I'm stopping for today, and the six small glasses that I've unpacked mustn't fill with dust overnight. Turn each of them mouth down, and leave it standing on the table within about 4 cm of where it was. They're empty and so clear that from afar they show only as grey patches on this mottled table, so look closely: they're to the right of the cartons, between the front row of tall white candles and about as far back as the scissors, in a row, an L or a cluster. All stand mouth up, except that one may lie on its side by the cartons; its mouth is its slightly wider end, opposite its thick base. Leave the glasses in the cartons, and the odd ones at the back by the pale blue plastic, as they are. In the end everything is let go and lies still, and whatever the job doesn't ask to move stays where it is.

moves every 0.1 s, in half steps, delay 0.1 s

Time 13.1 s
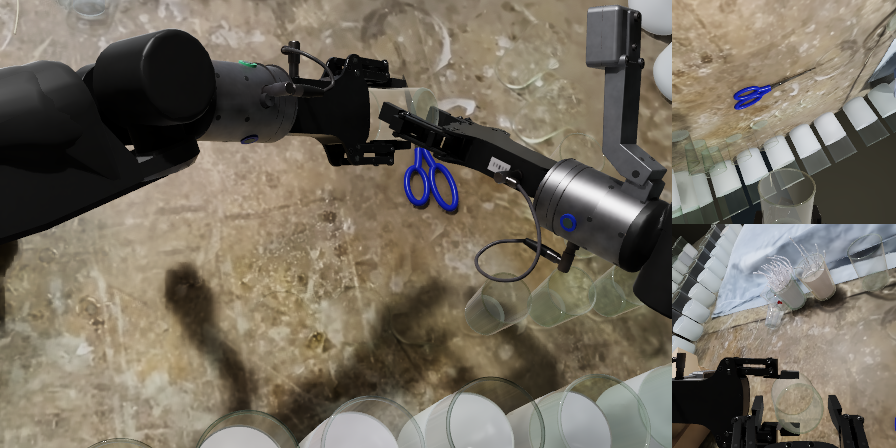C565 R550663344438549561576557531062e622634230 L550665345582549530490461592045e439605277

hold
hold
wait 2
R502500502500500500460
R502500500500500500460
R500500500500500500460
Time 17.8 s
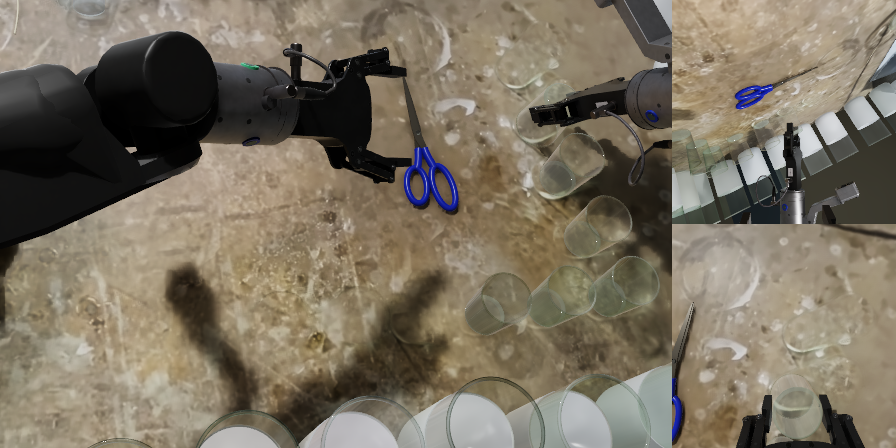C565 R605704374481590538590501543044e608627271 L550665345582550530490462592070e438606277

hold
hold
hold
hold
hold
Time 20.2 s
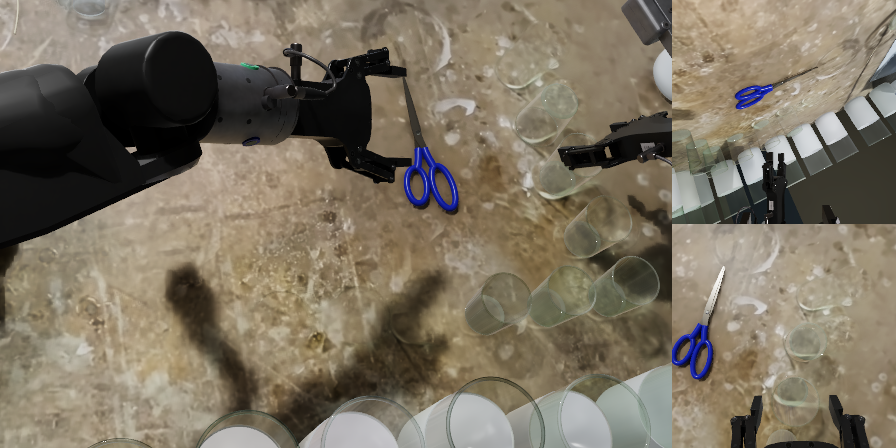C565 R609695358480590538588500547064e623620254 L550665345582550530490462592070e438606277

R498554498
R498544496
R498534496
R500518498
R498510498
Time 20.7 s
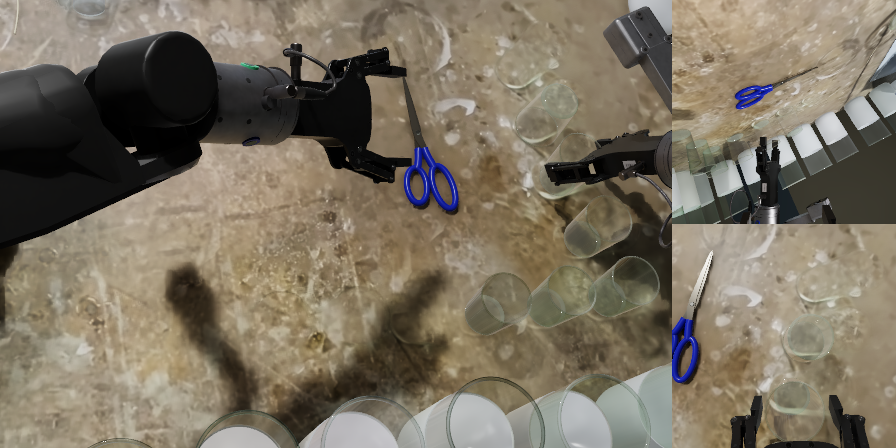C565 R610703358480590538588500547064e621624255 L550665345582550530490462592070e438606277

R498504500
R498504498
hold
hold
hold
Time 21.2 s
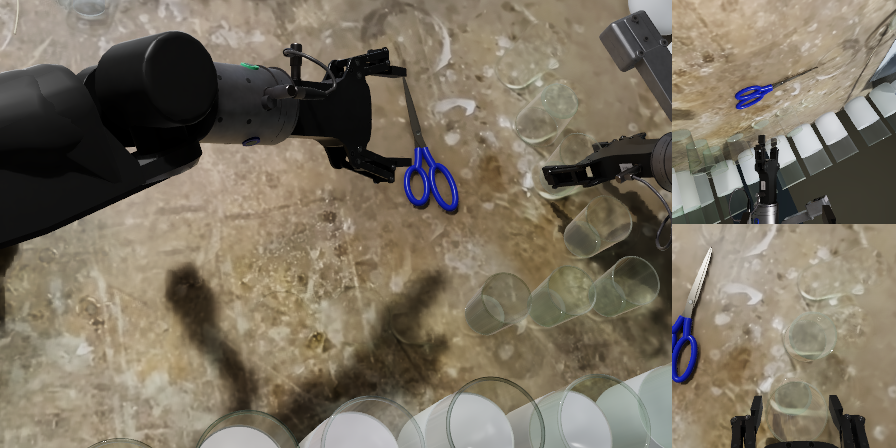C565 R609704358480591537588500547064e621624255 L550665345582550530490462592070e438606277

hold
R500500500500500500460
R500500500500500500460
R500500500500500500460
R500500500500500500460
R500500500500500500460
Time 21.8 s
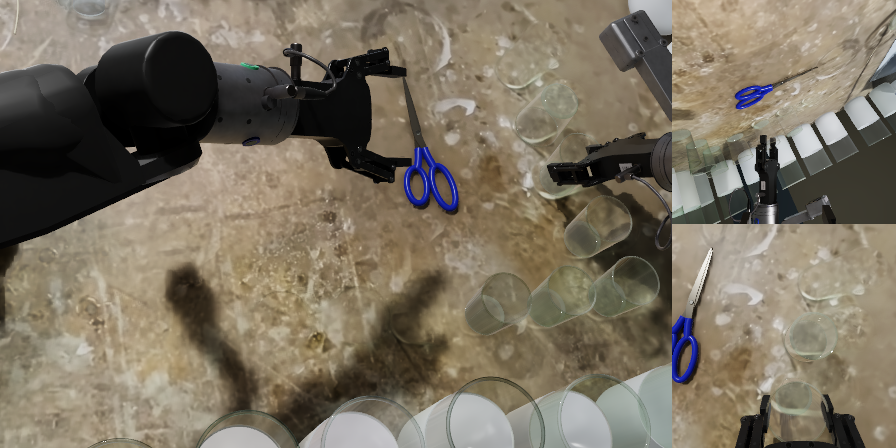C565 R609704358480591537588500547048e621624255 L550665345582550530490462592070e438606277

R500500500500500500460
R500478500
R500456500500502502490
R502408504505506514490
R501374508510510525490
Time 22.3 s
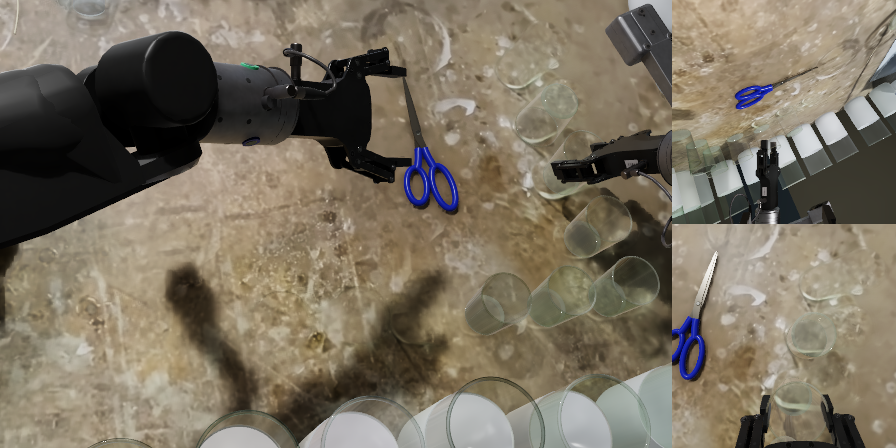C565 R608695357476590537589505545048e623621252 L550665345582550530490462592070e438606277

R474378500515514536490
R437402488516518544490
R404450473512516541490e520494438
R385484465511514537490e510522439
R363504457508512539490
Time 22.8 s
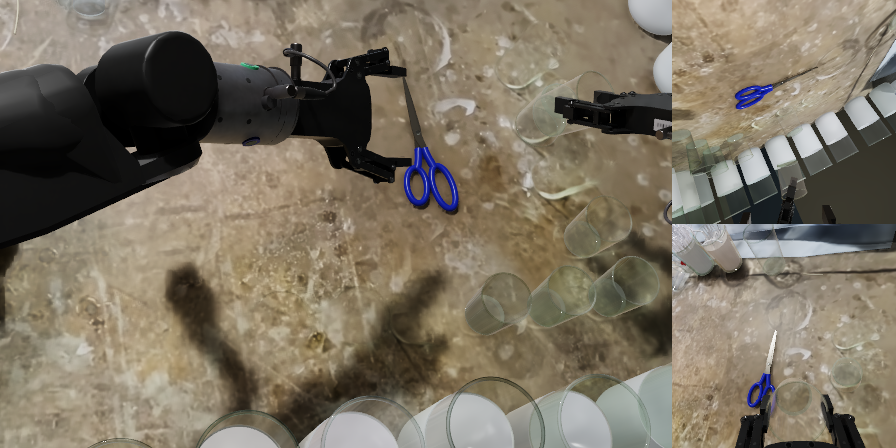C565 R589672357453569555588533534048e628617241 L550665345582550530490462592070e438606277

R364508455507512535490
R365486457505508529490
R365466459506506523490
R390454470505502513490e474558481
R414454472501498506490e478542494
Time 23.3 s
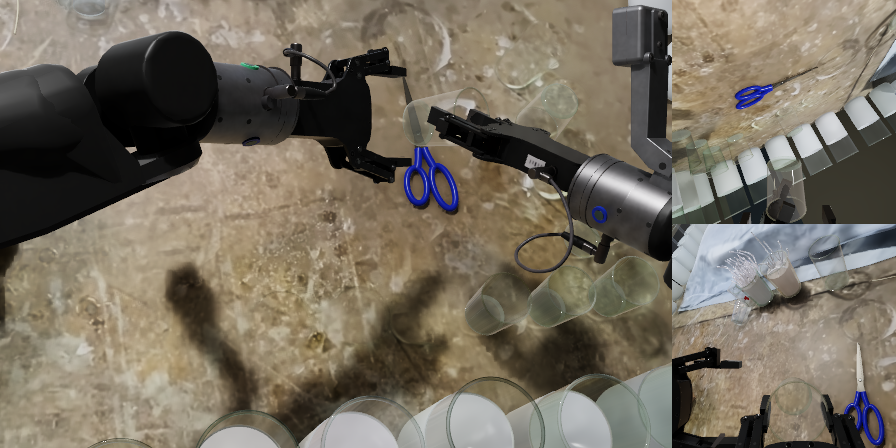C565 R558669346445556561582549528048e625629231 L550665345582550530490462592070e438606277

R445456487
R461466490
R480484496
R492492499
R500496502
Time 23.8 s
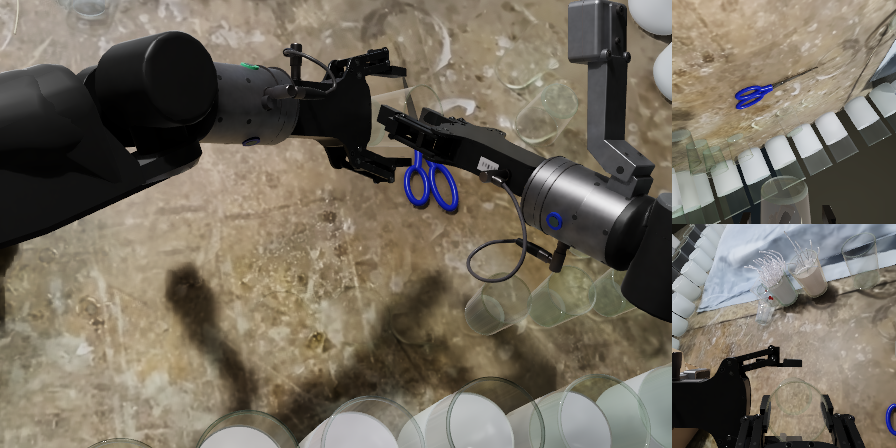C565 R549663344444555562581550529048e622634231 L550665345582550530490462592070e438606277

R500496502
R500496502
R500496502
R500496502
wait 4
L500500500500500500460
L500498500500500500460
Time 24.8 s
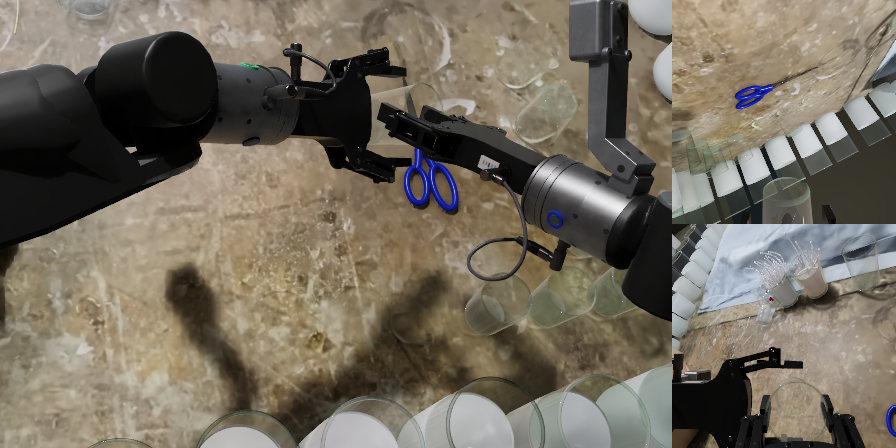C565 R549662344444555562581550529048e622634231 L550665345582550530490462592059e438606277

L500498500500500500460
L500500498500500500460
L500500498500500500460
L502500500500500500460
R500500500500502500514 L502500498
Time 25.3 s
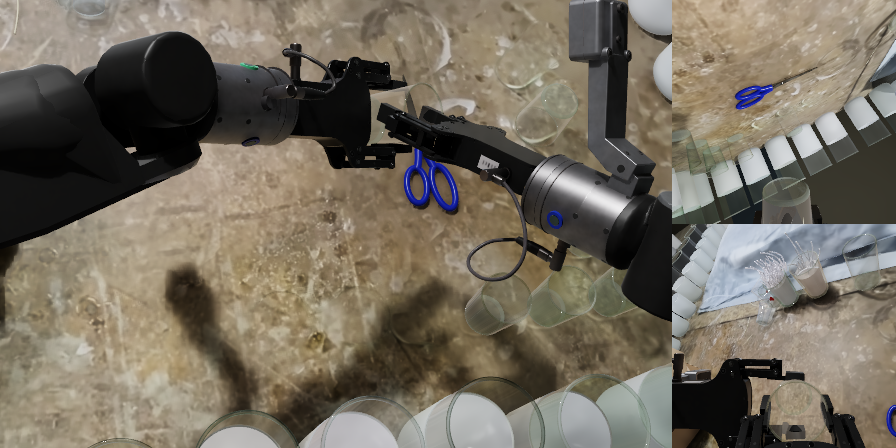C565 R549662344444555562581550530048e622634231 L550665345582550530490462592046e438606277

R500500500500502500514
R508488497500500500512
R517480492
R527468486 L502500498494496497490
R534460481 L500500498488492495490
